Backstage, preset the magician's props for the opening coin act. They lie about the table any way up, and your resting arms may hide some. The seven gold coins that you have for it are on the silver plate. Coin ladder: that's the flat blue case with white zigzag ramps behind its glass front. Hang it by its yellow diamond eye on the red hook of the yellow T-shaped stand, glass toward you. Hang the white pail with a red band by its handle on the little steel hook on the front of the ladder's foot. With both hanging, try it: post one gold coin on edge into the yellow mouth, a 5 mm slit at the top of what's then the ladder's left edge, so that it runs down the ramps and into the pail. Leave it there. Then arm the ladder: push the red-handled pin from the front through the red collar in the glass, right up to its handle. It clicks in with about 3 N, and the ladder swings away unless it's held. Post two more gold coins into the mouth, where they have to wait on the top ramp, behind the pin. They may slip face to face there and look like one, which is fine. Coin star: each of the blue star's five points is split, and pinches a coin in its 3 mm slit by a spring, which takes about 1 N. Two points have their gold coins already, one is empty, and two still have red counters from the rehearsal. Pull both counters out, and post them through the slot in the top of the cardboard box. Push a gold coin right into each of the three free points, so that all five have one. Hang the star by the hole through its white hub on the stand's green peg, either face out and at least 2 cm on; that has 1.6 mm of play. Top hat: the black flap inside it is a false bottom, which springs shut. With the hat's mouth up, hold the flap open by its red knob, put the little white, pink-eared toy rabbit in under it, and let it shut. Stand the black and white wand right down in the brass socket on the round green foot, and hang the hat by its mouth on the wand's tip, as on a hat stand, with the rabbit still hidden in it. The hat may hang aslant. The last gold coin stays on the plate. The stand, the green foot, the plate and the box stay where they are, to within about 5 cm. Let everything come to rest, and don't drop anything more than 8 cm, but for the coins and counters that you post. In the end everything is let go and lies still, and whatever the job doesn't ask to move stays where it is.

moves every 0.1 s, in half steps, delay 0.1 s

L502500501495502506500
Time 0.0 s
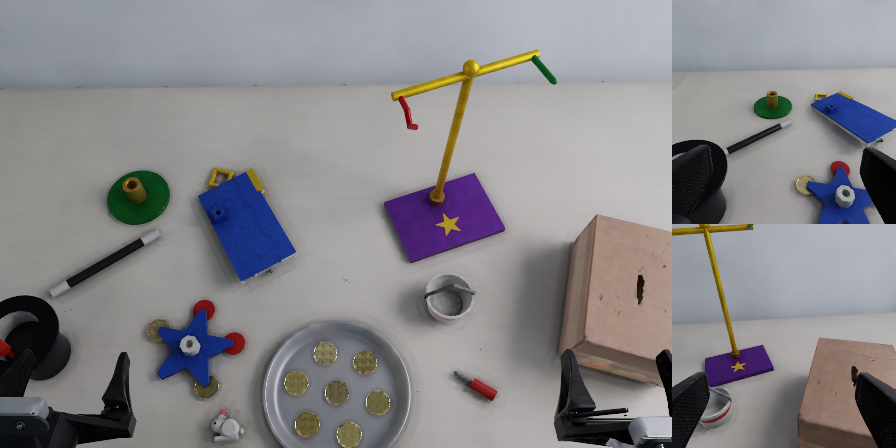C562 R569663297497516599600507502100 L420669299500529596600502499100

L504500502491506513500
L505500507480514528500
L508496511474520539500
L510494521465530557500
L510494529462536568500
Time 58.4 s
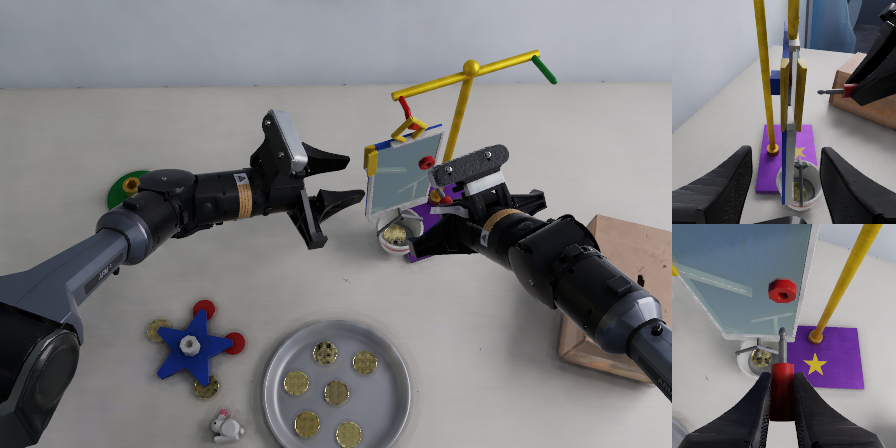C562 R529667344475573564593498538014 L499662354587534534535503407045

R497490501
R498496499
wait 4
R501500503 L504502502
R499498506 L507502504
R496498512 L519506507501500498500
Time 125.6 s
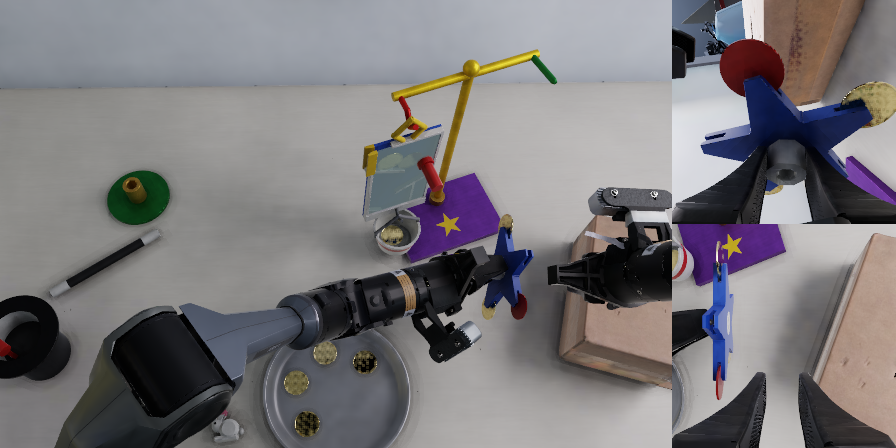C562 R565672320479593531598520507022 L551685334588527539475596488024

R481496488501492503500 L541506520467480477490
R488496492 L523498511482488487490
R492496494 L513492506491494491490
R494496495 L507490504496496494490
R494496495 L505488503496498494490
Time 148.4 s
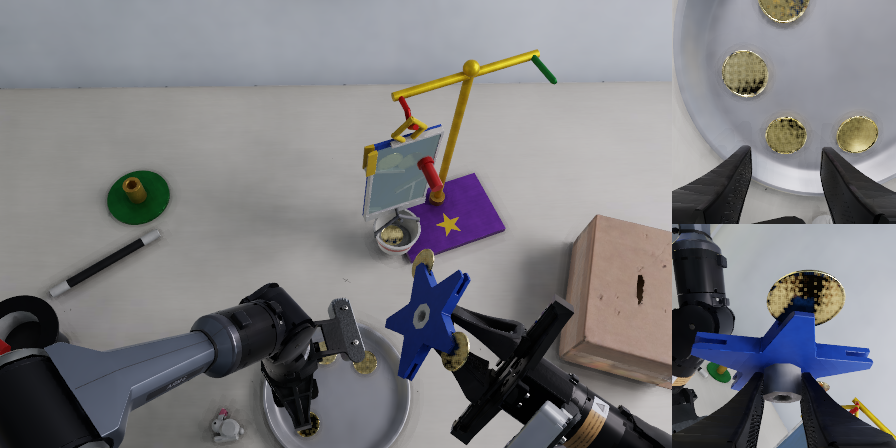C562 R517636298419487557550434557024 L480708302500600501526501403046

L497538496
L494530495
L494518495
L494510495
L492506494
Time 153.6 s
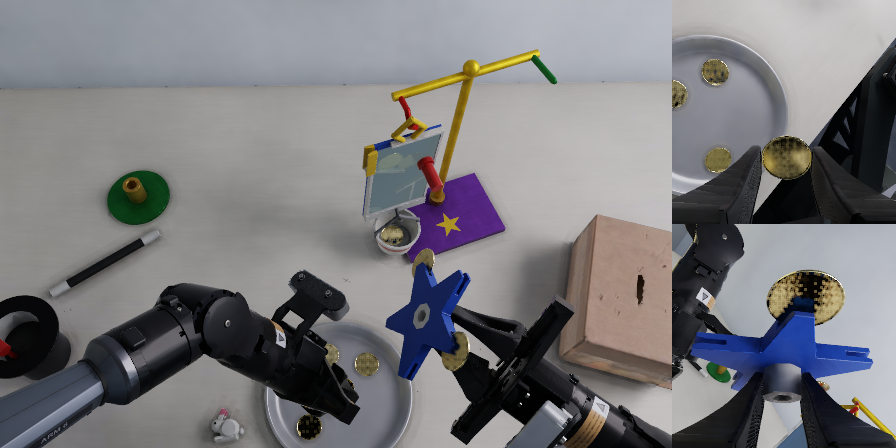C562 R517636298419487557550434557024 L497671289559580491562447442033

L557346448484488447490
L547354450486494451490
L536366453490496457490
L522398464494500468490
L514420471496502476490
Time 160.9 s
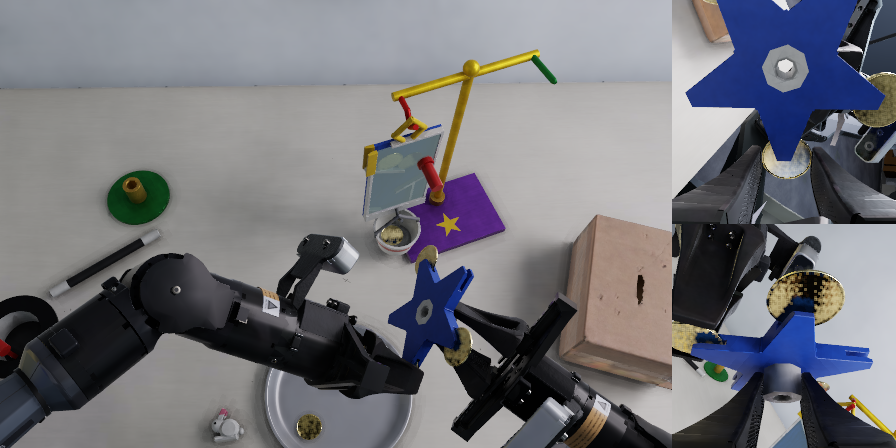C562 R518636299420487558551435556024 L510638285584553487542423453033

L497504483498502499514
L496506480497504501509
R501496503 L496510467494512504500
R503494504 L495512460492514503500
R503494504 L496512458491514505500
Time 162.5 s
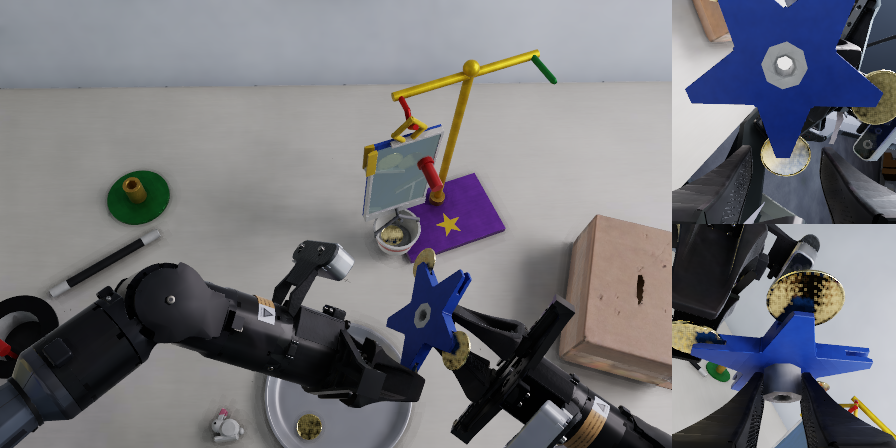C562 R517637298419487557550434557024 L509638284584553487542422454045

L481488506
L476486508
L473484509
L476486508
L480486508
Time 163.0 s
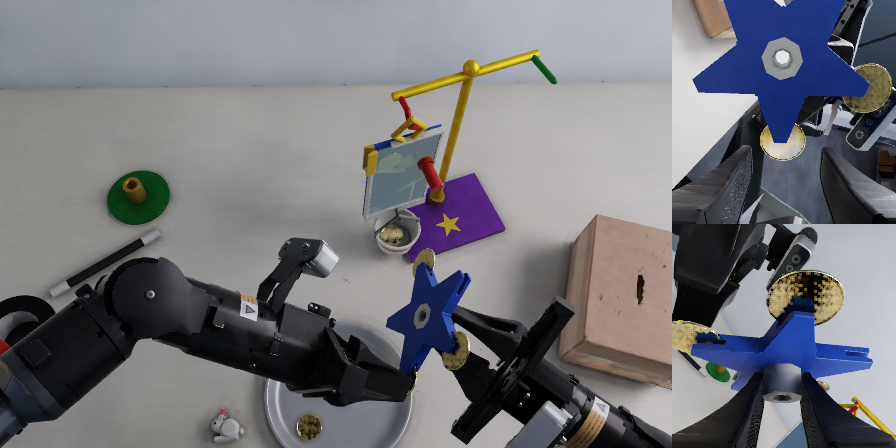C562 R517637298419487557550434557024 L505636284584552486541421454045

L482490509
L484492510
L482496509504496504500
L482500509504496506500
R499504493500498500490 L478504509503494508500
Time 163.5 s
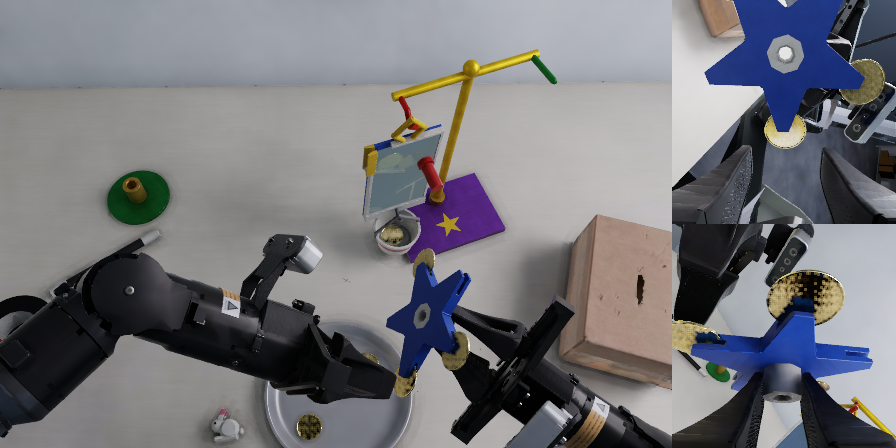C562 R517636298419487557550434557024 L502635284583553487543422455045

R496510485498494499490 L475506510503492508500
R489508468495486502490 L469512509502490510500
R482504451493476505490 L463518511500488513500
R475488443490470511490 L453526510500484518500
R471474441489466513490 L444530510498482521500
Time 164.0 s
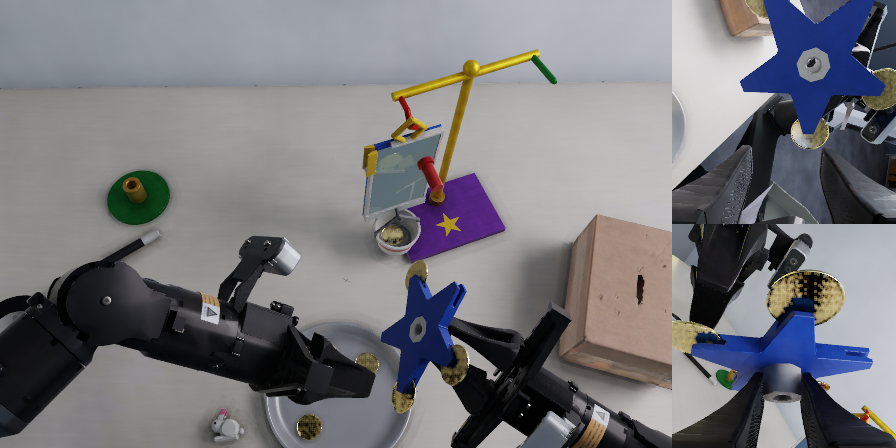C562 R514635291413485547545438564024 L495637285580560493552426458045

R476472455490472511490 L439542515498480526500
R481474466493478510490 L437556518500480531500
R490486479495488506490 L448580524503486539500
R495494488496494503490 L460600527505494545500
R498500495 L479624530508508551500
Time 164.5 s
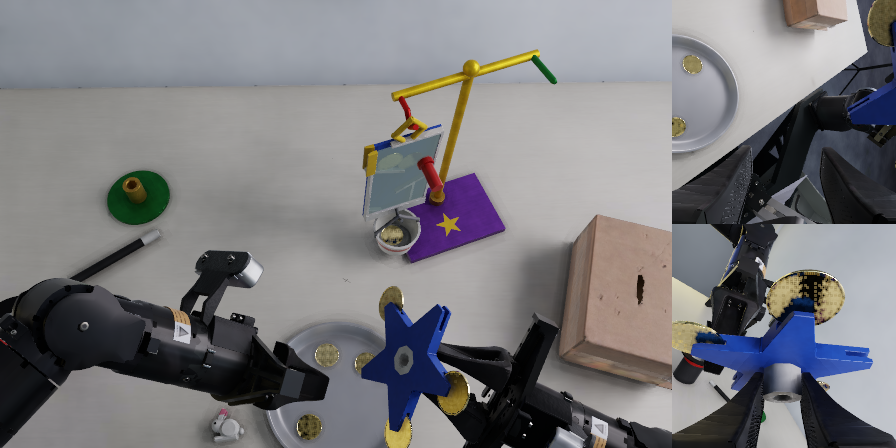C562 R511631286409482538541442571024 L485649286566575498569438463045

L496646531511520554500
L503660526516534557500
L505664521520544559500
L504664511525556557500
L502660505526562555500
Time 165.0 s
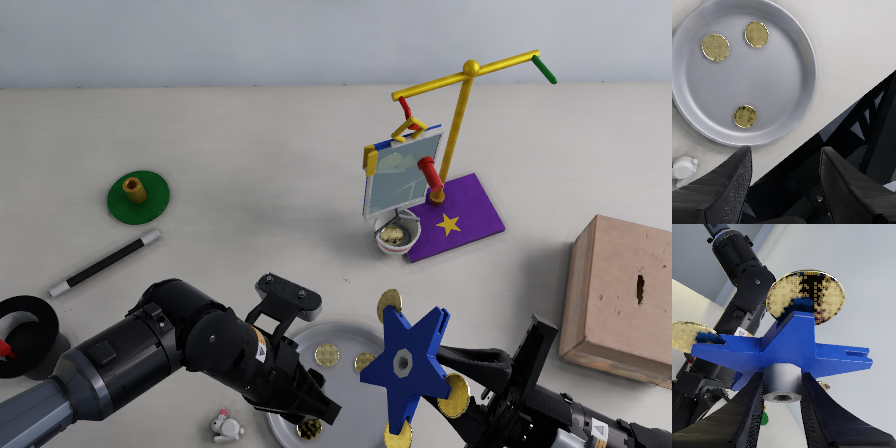C562 R511631286409482538541443571024 L485684288525597493574476437045

L498640499524560545500
L496620498522556537500
L497586501516544526500
L499560502514534518500
L501534507509520509500
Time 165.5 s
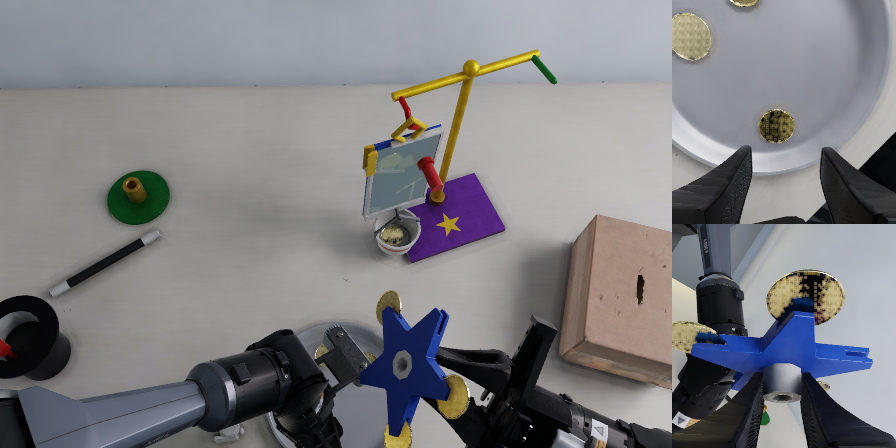C562 R511631286409482537540443571024 L484703285502600498554497416045

L501518507506512505500
L500510509504506502500
L501506507
L501506507
L501506507
L501506507
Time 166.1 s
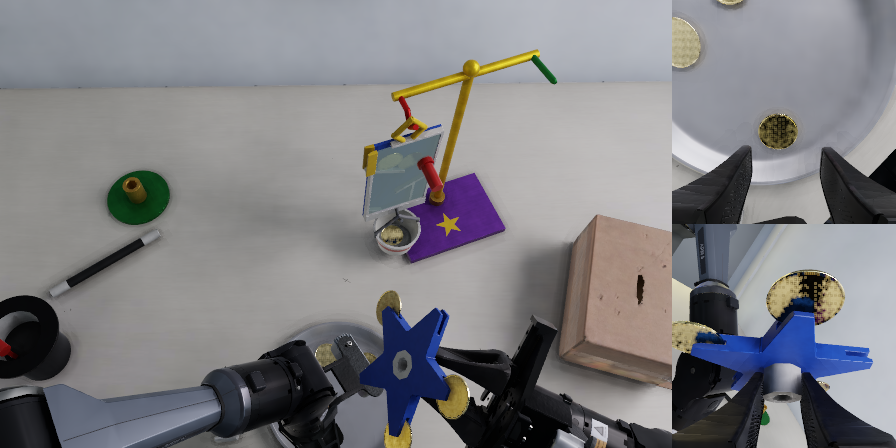C562 R511631286409482537540443571024 L484705286500600499551499414045

L500504504
hold
hold
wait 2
L497510501
L496518503
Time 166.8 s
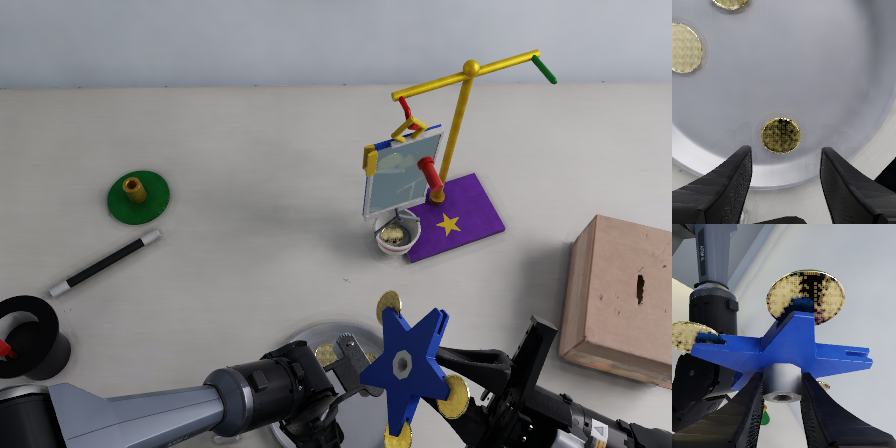C562 R511631286409482537540443571024 L485706286500600500550500413045

L495532502
L494542504
L496536503
L498526504
L499512502
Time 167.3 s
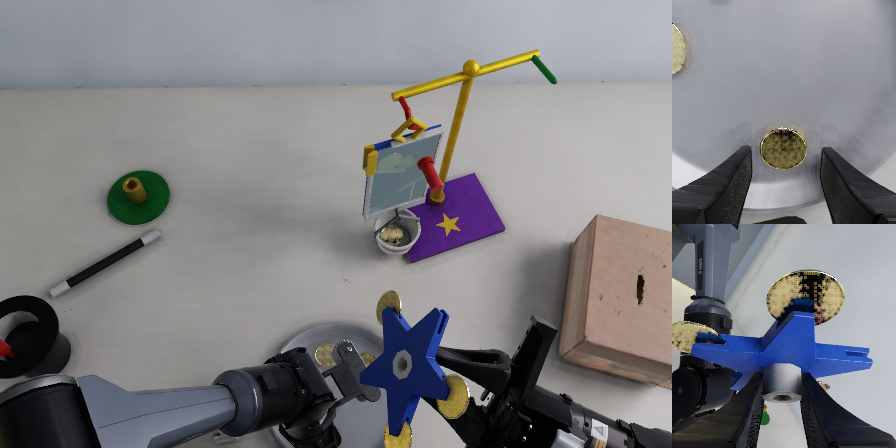C562 R511631286409482537540443571024 L484712287500600501549500413045

L499504502
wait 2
L497504501
L498506499
L498508499
L498508499
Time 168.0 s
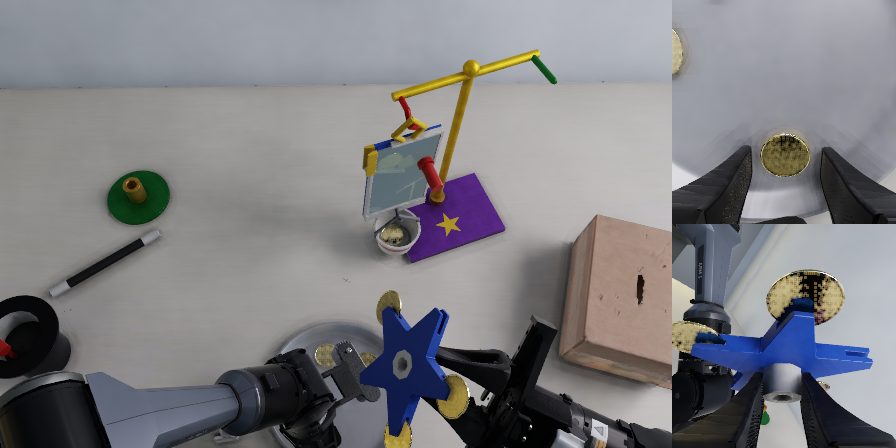C562 R511631286409482537540443571024 L484714287500600501549501413045

L500506500
hold
hold
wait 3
L498502499500498500479
L498502499500498500479
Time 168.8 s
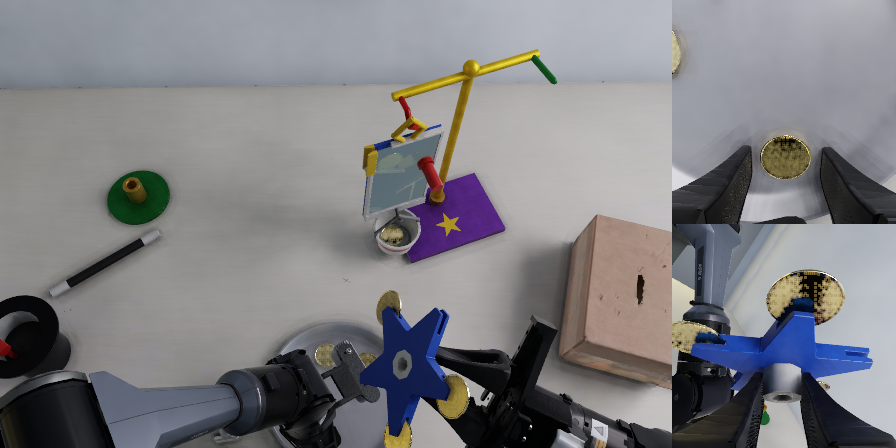C562 R511631286409482537540443571024 L484714287500600501549501413034

L499502497500500500490
L499502497500500500493
L499502497500500500493
L499502497500500500493
L499502497
L499502497
L499502497
hold
L499494497
L499486497
L497466496497500496490
L497444496496502494490
L500412496495508479490
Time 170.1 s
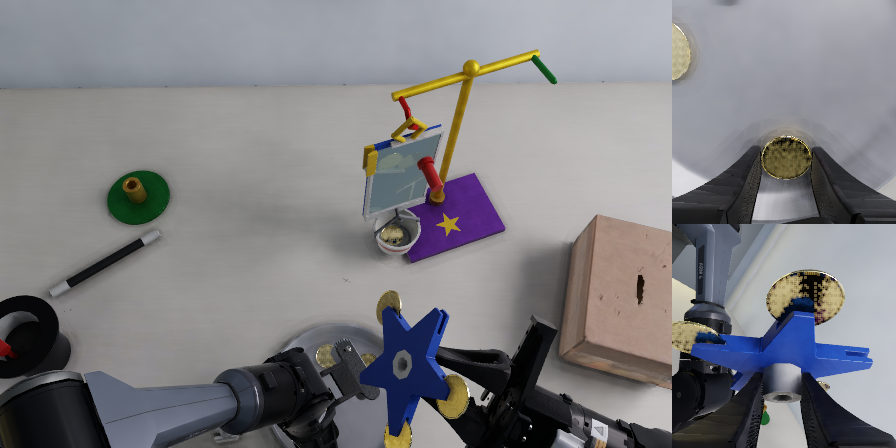C562 R511631286409482537540443571024 L484709287504600500549499413033

L501392494492512467490
L506374496497522447490
L511364496502528432490
L522352500514532427490
L533342501524532425490
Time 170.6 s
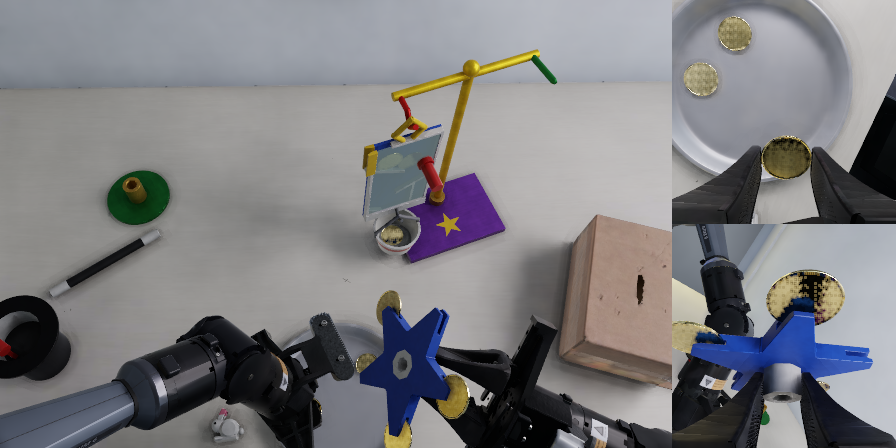C562 R511631286409482537540443571024 L487684289543590499531485406033

L542334492529532432490
L546330483531532437490
L542342474528530447490
L537350471526526452490
L524384474519520465490
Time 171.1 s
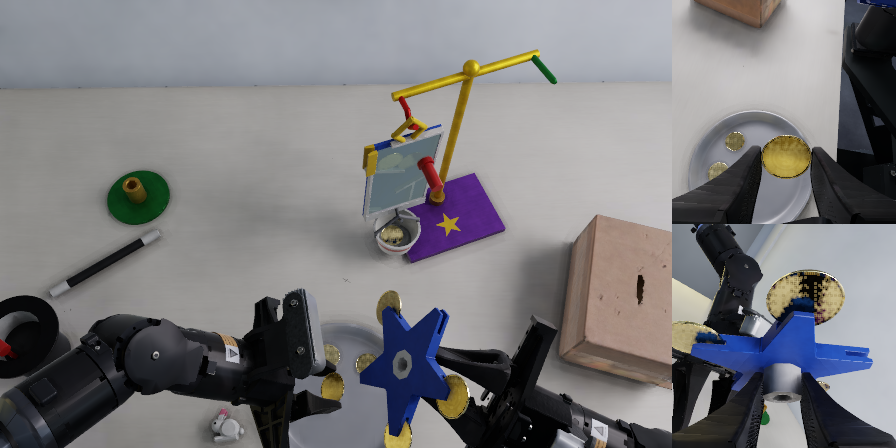C562 R511631286409482537540443571024 L495655287573568504509496400033

L515410478515514474490
L508442484510510485490
L504462487505506489490
L504472488504504493490
L501474489501504494490
